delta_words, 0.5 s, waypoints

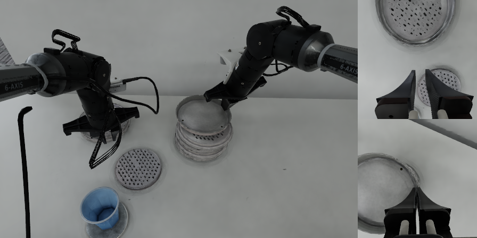R 138 372 425, -13 95 28, 91 0 41, 2. L -166 419 344, -6 99 14, 92 0 39, 16. Camera 496, 2 71 70, 100 -3 0

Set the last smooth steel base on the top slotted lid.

R down 19 away 1 tipaway 0 close 2 L right 0 tipaway 0 open 1
